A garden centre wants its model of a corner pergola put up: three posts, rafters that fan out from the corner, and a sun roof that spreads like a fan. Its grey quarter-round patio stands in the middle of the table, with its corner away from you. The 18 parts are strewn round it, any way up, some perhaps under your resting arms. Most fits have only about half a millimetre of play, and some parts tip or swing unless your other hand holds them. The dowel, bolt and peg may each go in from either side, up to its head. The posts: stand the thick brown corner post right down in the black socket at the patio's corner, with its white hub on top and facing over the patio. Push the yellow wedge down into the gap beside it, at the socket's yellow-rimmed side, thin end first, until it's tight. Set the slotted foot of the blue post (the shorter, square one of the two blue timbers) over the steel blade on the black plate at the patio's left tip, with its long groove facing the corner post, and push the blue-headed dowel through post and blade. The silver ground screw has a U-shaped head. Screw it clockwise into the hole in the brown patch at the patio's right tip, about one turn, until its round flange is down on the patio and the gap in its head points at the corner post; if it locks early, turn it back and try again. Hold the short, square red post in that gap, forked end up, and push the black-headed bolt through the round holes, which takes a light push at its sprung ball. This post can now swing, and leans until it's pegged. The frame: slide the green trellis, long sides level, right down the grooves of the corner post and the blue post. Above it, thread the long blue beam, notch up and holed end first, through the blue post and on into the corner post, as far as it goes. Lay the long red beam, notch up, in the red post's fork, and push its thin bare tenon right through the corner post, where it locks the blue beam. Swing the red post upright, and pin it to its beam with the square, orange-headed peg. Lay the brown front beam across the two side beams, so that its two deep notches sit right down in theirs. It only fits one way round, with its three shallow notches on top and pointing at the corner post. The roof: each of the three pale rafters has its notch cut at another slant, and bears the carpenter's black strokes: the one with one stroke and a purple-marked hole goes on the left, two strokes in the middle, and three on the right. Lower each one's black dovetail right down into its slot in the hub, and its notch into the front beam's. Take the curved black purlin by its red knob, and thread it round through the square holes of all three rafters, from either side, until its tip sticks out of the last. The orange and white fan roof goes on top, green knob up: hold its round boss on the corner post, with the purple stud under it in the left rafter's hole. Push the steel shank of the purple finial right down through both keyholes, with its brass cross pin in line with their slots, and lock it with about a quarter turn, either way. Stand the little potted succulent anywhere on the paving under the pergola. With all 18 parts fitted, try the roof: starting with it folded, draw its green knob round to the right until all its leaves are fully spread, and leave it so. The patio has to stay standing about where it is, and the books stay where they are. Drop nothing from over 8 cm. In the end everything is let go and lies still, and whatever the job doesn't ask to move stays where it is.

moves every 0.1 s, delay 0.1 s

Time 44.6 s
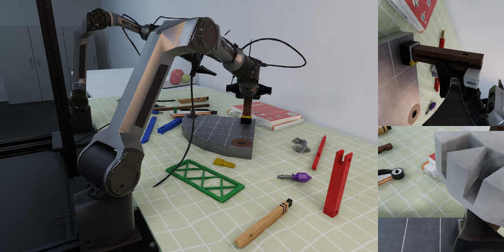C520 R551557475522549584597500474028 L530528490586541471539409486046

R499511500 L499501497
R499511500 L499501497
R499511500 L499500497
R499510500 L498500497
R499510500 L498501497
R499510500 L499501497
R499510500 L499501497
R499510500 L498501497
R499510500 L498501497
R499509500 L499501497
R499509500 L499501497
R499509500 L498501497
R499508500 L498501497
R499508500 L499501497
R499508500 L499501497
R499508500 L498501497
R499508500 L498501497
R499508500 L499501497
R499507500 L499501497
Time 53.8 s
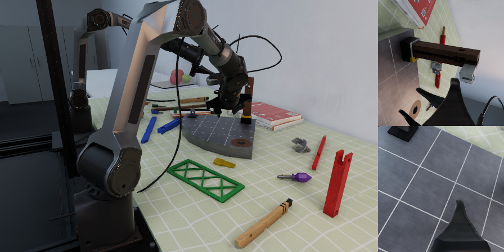C520 R528570457501572569597482517046 L529528489585542469539409485046

R473497477489482491500
R475497476488483490500
R478497474488483490500
R481497472487484490500
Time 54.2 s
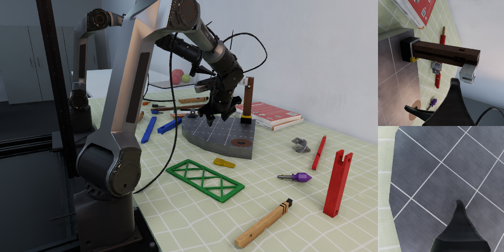C520 R520574448495583556590479539046 L529528489585542469539409485046

R484497470487484490500
R487497469487485490500
R489496468487485490500
R491495467486486490500
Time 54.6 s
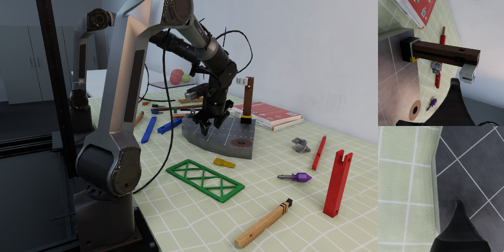C520 R515578437494592539578480559046 L529528489585542469539409485046

R495493466486486489500
R498493466486486488500
R501491465486487488500
R502491465486487488500
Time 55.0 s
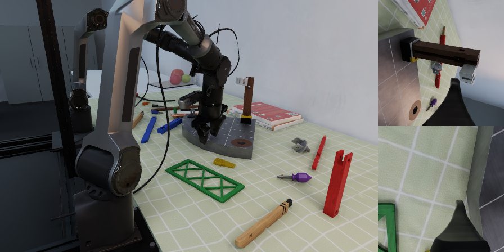C520 R514580424498598521565485575046 L529528489585542469539409485046

R502489477491492491500
R504487480492493491500
R505486481493493491500
R505486480493493492500
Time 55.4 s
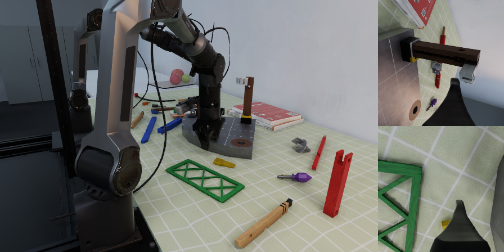C520 R515580415505600508554491583046 L529528489585542469539409485046

R504487486496496494500
R504487489497497494500
R504486491497497494500
R504486491497497494500
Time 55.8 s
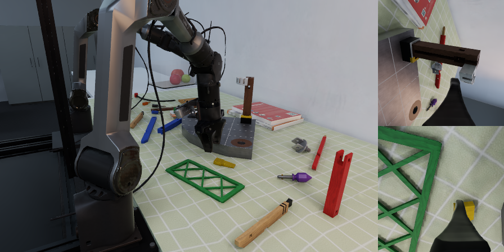C520 R517580410511599500548494587046 L529528489585542469539409485046

R504486491498497495500
R503486492498497495500
R504486492498498495500
R504486492498498495500
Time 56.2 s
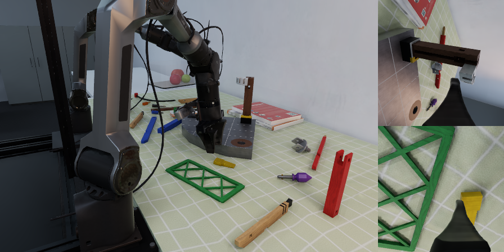C520 R518579407514599496544497590046 L529528489585542469539409485046

R502487494499499496500
R501487497500499497500
R500488499
R500488500502501498500
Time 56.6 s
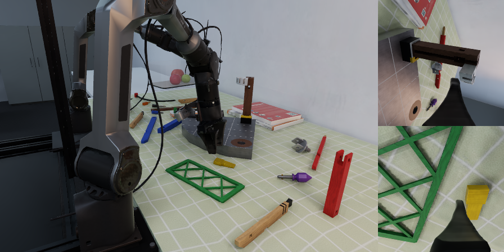C520 R519578405517598493542499591046 L529528489585542469539409485046

R500488501502501498500
R500488501503501498500
R501487501503501498500
R501488501502500498500
R501488501502500498500
R501488501503501498500
R501488501503501498500
R501488501502501498500
R501488501502500498500
R501487502503500498500
R501488502503500498500
R501488502503501498500
R501488502503501498500
R501488502503501498500
R501488502503501498500
R501488502503500498500
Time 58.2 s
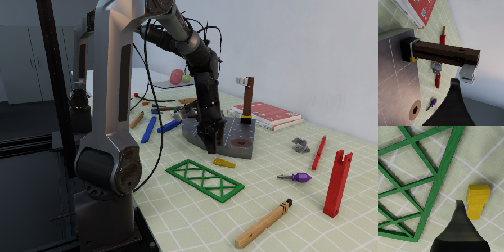C520 R519578404517598493542499591046 L529528489585542469539409485046

R501490501
R501492501
R501492501
R500492501
R501492501
R501492500
R500492500
R501492501
R501493500
R500493500
R500493501
R501493501
R503503500501501499491
R504510499501501500491
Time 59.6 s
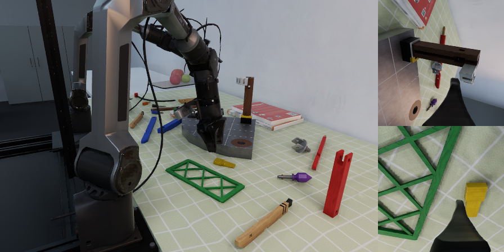C520 R519577405517598494542498591044 L529528489585542469539409485046

R505515499502501500495
R505511500
R505509502
R505508502
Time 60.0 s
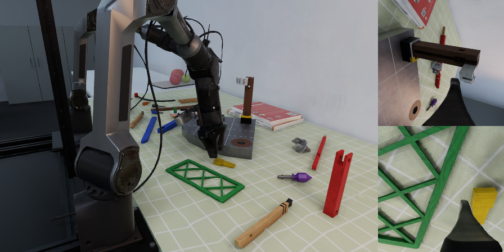C520 R519582403517598493543499590038 L529528489585542469539409485046

R505509502
R504508501
R504504501
R504504501
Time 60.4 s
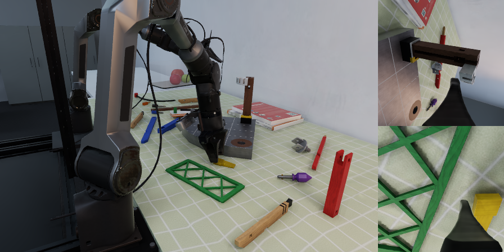C520 R520585403516598494543498590038 L529528489585542469539409485046

R504505501
R505506501
R505504501
R504501501
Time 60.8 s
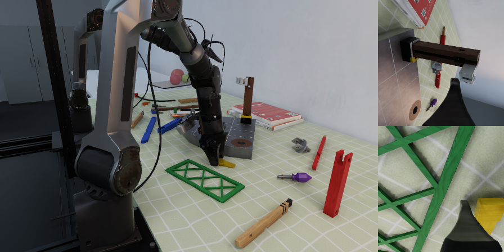C520 R520587403516598494543498590038 L529528489585542469539409485046

R503499501
R503498501
R503498501
R503498501
R503498501
R502498501
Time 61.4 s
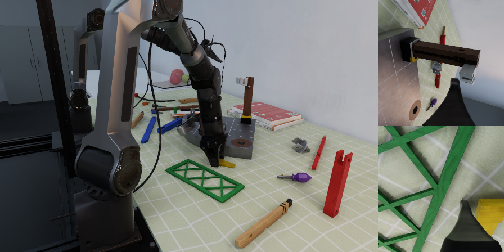C520 R520588403517598494543498590038 L529528489585542469539409485046

R502498501
R501498501
R501498501
R501498501
R501498501
R500498501
R500498501
R500498501
R500498501
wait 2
R500499501500500500462
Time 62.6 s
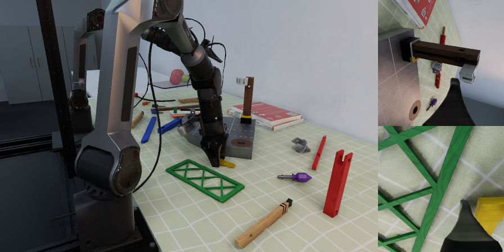C520 R521588403517598494543498590038 L529528489585542469539409485046

R500499501500500500462
R500499501500500500477
R501499501500500500477
R501499502500500500477
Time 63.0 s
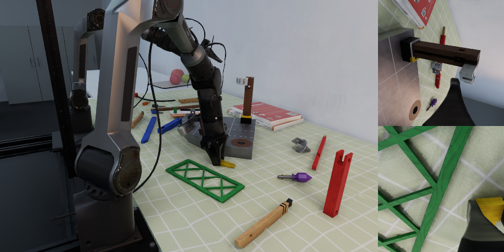C520 R521588403517598494543498590024 L529528489585542469539409485046

R501499502
R501499502
R500499502
R500499502
R500499501
hold
R500484501 L503510499497494504484
R499469501 L505520498493489508484
R499472500 L505519499494490508491
R502483501505505498490 L505524499493487510500
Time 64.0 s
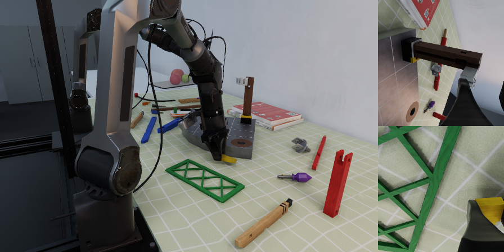C520 R522583404518598495544497590024 L530530489585544472543410491031

R506493502509511495490 L504526498492485511500
R509496503513515493490 L505529498490481511500
R511497505515517492490 L505530498489479510500
R511496506516517492490 L505528498490478508500
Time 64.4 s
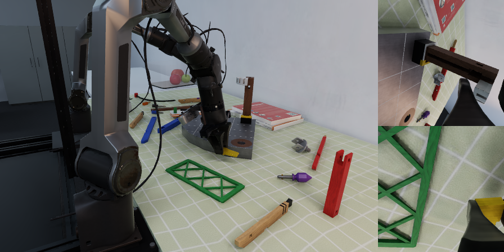C520 R523580405523597501553486584024 L532537489584551481553416508030

R511495507517516492490 L504526498490477506500
R509494507518516494490 L504522497490477504500
R508493508519515495490 L504520496490477502500
R507492510520515496490 L504516495489477499500
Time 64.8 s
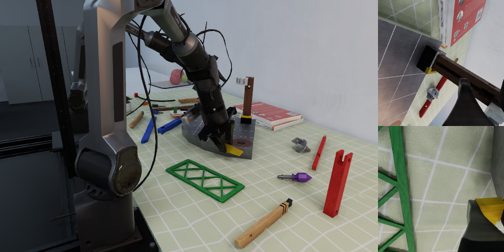C520 R526579407533594513565468569024 L534545488583555495554422531030

R507491512521514497490 L503513494489478497500
R506490514522514498490 L503509493489479494500
R506489515522513499490 L503506491488479492500
R506488518522512500490 L503502488487480489500
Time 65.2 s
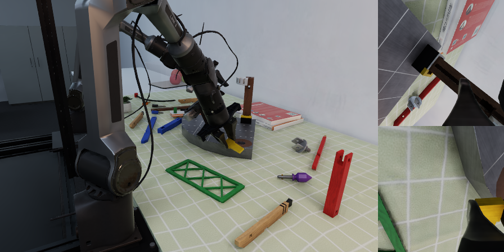C520 R528577411539588527574452548024 L535548485585553508541425552030

R507487520523511501490 L503499486488482487500
R508486524523510502490 L503495484488485485500
R509485527524510503490 L502493482487487484500
R510485530524509504490 L501495488491492488500
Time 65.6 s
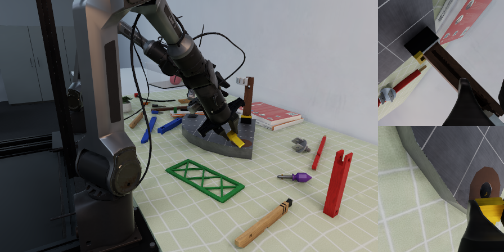C520 R530573419544580542579444525024 L536548481588543518519431570030

R512485533524508505490 L500498494496496493500
R515485537524507506490
R517482540525507506490 L498501501
R518481541525506507490 L498502502
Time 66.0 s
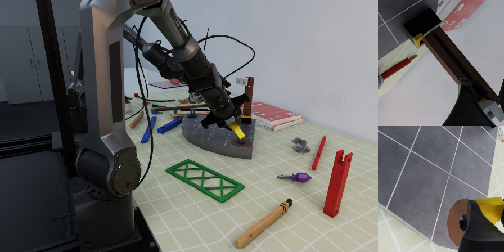C520 R534569430545569556583444503024 L536547478591537520511435575030

R519481542524504507490 L498502502
R519482542524503509490 L498502502
R519482542525502509490 L498502502
R517483540525501510490 L498502502
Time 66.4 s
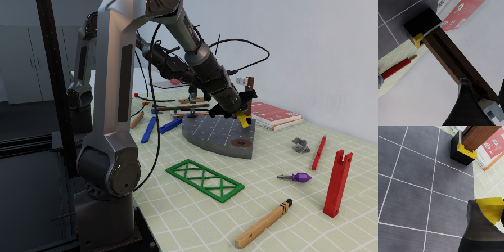C520 R540564444544557570587453484024 L536547478591537520511435575030

R517483539524500510490 L498502502
R516484537523499512490 L498502502
R514484535523498512490 L498501501
R512486533523497513490
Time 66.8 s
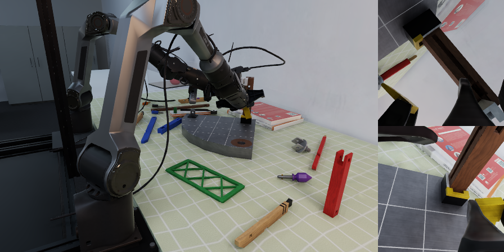C520 R546559457539542582591469472024 L536547478591537520510434575030

R511487529521496512490
R508490520515497509490
R506491517514496508490
R505491516514495509490
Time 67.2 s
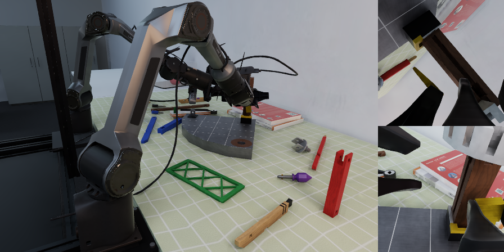C520 R549556465533530590594486470024 L536548478591537521510434574030

R505492516514495509490
R503497510510497506490
R502501506506498503490
R501504503504499501490
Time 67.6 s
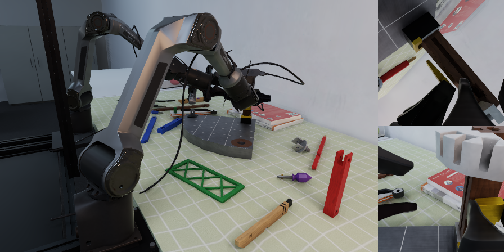C520 R550556469528522594596498472024 L535548479591537521510434574030

R502504503503500500490
R503504502503500500490
R503504502503500499490
R502500502503500499490
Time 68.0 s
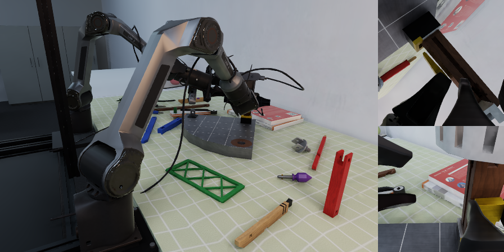C520 R550558470527522594596500473024 L535548478591537521510434574030

R502497502503500499490
R502496501
R502495502
R502496502
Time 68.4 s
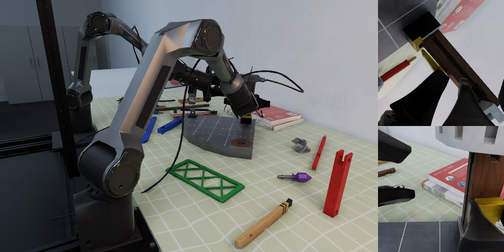C520 R550559470527521594596500473024 L535548478591537521510434574030

R502496501
R502496501
R502496501
R502496501
R502496501
R502496501
R501497501
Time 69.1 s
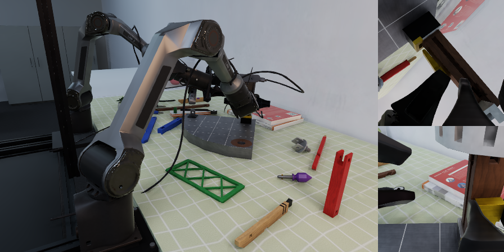C520 R550559470527520594596500473024 L535548478591537521510434574030

hold
hold
hold
R499502501
R498504502502500499490
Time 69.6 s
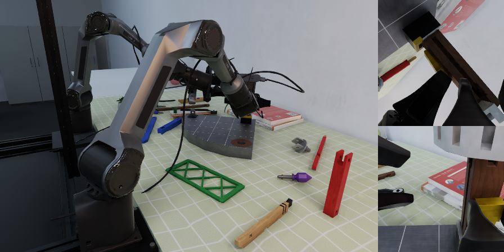C520 R551558470527519594596500472023 L535548478591537521510434574030

R498504502
R497503502
R496503502
R496502502
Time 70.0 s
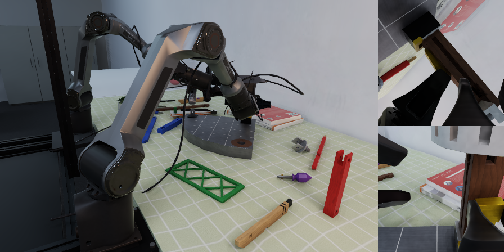C520 R551559470528517594596499472023 L535548478591537521510434574030

R496503501
R496503501
R496502501
R497503501
R497503501
R496503501
R496502501
R497502501
R496502501
R496502501
R496502501
R496502501
R496502501
R497502501
R497502501
R498502500
R498502500
R498502500
R498502500
R498502500
R498502500
R498502500
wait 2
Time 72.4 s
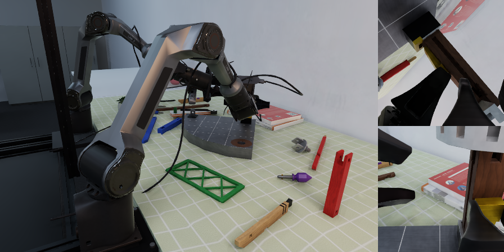C520 R550559471527517595596499472023 L535548478591537521510434574030

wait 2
R501501499
R501502499500501500490
R501501499
R501501499
R501501500
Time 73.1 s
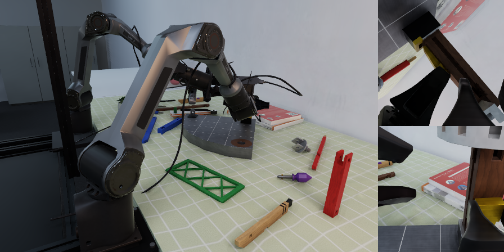C520 R550560471528517595596499472023 L535548478591537521510434574030

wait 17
R501502500
R501505500
R501507500
R501507500
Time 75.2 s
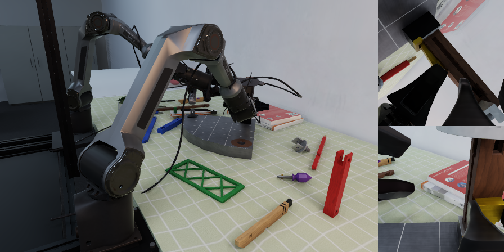C520 R550561471528518594596499472023 L535548478591537521510434574030

R500506500
R500505500
R500506500
R500506500
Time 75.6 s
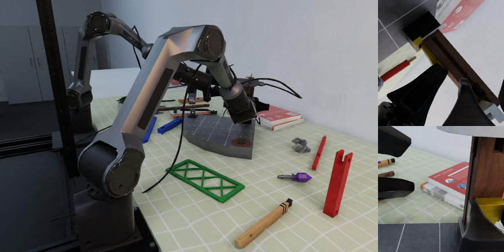C520 R550561471528516595596499472023 L535548478591537521510434574030

R500505500
R500506500
R500506500
R500505500
R500505500
R500506500
R500506500
R500506500
R500505500
R500506500
R500505500
R500505500
R500505500
R500505500
R500505500
R500505500
R500505500
R500504500
R500504500
R500504500
R500504500
R500504500
R500504500
R500504500
R500504500
R500504500
R500504500
R500503500
R499503500
R499502500
R498502500498501501490
R498502500
R499502499
R501502499
R501503499
R501503499
R501502499
R501502499
R501502499
R501502499
R501502499
R501502499
hold
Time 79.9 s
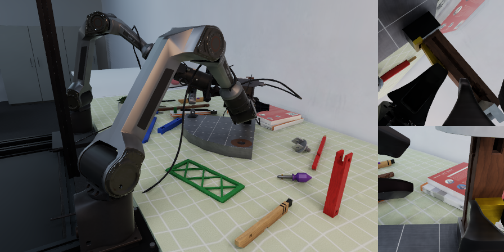C520 R550561471528516595596499472023 L535548478591537521510434574030

hold
hold
hold
hold
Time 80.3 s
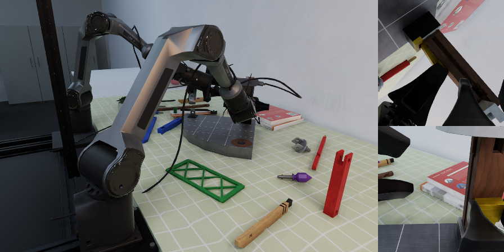C520 R550561471529517594596499471023 L535548478591537521510434574030

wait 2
R499504499
R499508499
R500510499
R500513498501500501490
R499514499
R499516499
R499519498
R499519498
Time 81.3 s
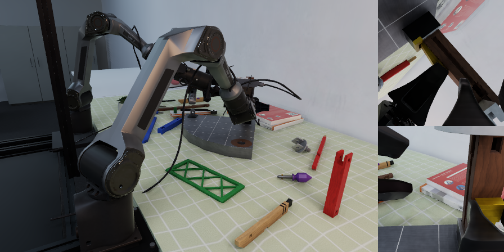C520 R551561471529515595596499471023 L535548478591537521510434574030

R499519498
R499519498
R499519498
R499519498
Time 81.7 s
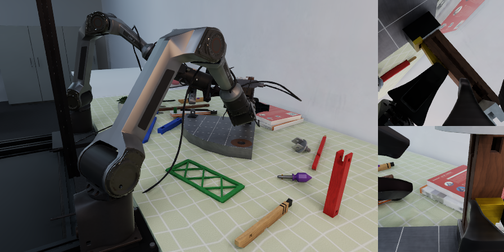C520 R551561471529513595596499471023 L535548478591537521510434574030

R499519498
R499519498
R499519498
R499519498
R499519498
R499519498
R499519498
R499519498497500501490
R499519498
R499519498497500501490
R499519498497500501490
R499519498497500501490
R499519498497500502490
R499519498497500502490
R500519498497500502490
R499519498497500502490
R499519498497500502490
R499518498
R499518498
R499518498
R499518498
R499518498
R499517499
R499517499
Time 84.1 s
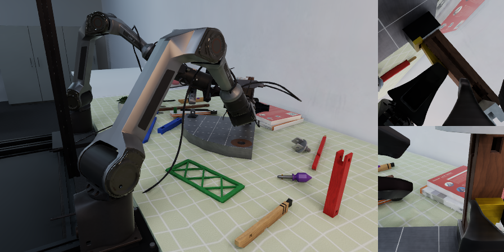C520 R551561471529513595596499471023 L535548478591537521510434574030

R499517498
R499517498
R499517498
R499517499
R499517498497500501490
R499517498497500501490
R499517498497500501490
R499517498497500502490
R499516498497500502490
R499515498
R499515498498500501490
R499514498
R498513498
R499513498
R499512498
R498511498
R498511498499500501490
R498510498
R498510498
R499510498
R498509498
R498508498
R498508498499500501490
R498508497
R498507497
R498506497500500500490
R498506497
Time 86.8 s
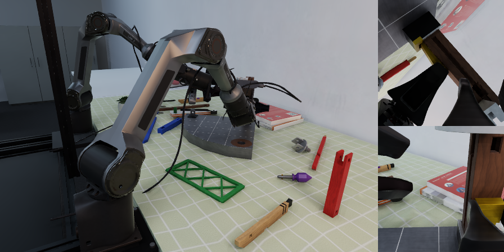C520 R551561471529512595596499471023 L535548478591537521510433574030

R498505497
R498504497
R498504497
R498503497
R498503497501499500490
R498502497
R497501497
R497501497
R497500497
R497500497
R497499498
R497500498
R497500499
R498500500
hold
R499500500
R499500501
R500500500
R500501500
R501500500
R502500499
R502500499
R502500498
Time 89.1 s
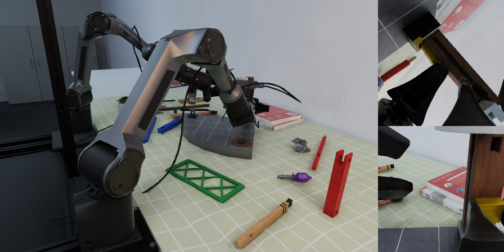C520 R551561471529512595596499471023 L535548478591537521510433574030

R502500497
R501500497
R501500497
R501500496
R500499496
R499499496
R499500496
R499500497
R499500498
R499501498
R499501498
R499501498
R499501498
R499501498
R499501498
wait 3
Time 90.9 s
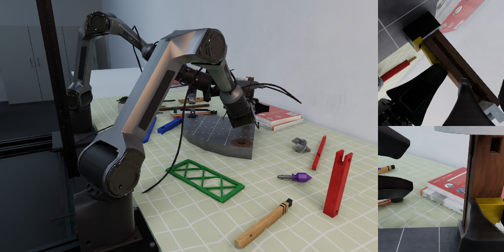C520 R550561471529511595596500471023 L535548478591537521510433574030

R501497500
R501494500
R501495500
R501493500498500500490
R501490500495499501490
R501491500495499501490
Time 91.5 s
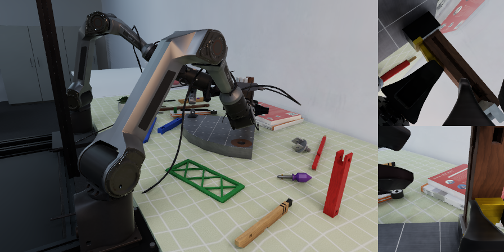C520 R550563471528513595596500472023 L535548478591537521510433574030

R501491500497500501490
R501491499
R501491499
R501491499
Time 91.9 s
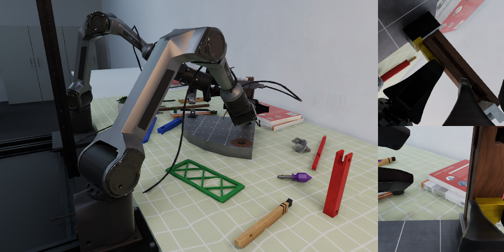C520 R550563471527517595596500472023 L535548478591537521510433574030

R501491499
R501491499
R501491499
R501491499
R501491499
R501491499
R501491499
R501491499
R501491499
R501492499
R501492499
R501492499
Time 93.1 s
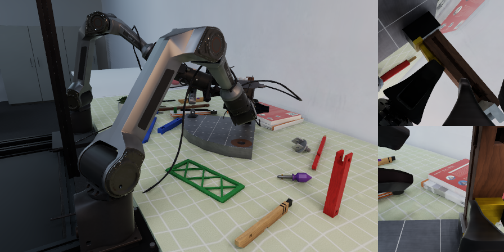C520 R550563471527518595596500472023 L535548478591537521510433574030

R501492499
R501491499
R501491499
R501491499
R501492499
R501492499
R501491499
R501491499
R501491499
R501492499
R501491499
R501491499
R501492499
R501492499
R501491499
R501491499
R501492499
R501492499
R501492499
R501491499
R501491499
R501492499
R501492499
R501492499
R501492499
R501492499
R501492499
R501492499
R501492499
R501492499
R501495499
R501499500502500499490
R501502500
R501504500503500499490
R501507500503500499490
R501509500503500499490
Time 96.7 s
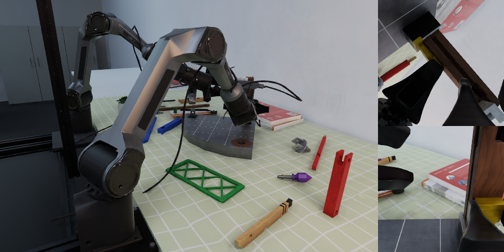C520 R550563471527517595596499473023 L535548478591537521510433574030

R501510500
R501510500
R501509500
R501510500502500500490
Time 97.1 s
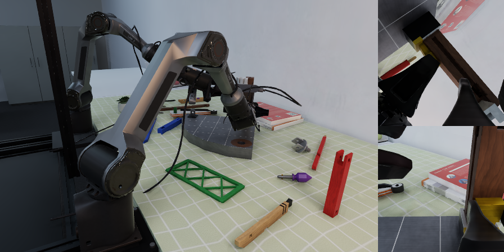C520 R550565471527515595596499473023 L535548478591537521510433574030

R501512500
R501511500
R501510500
R501509500
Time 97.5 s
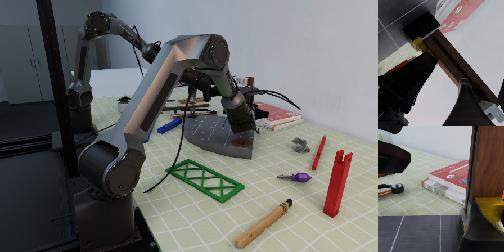C520 R550566471527512596596500473023 L535548478591537521510433574030

R501508500
R501508500
R501509500
R501509500
R501509500
R501508500
R501508500
R501508500
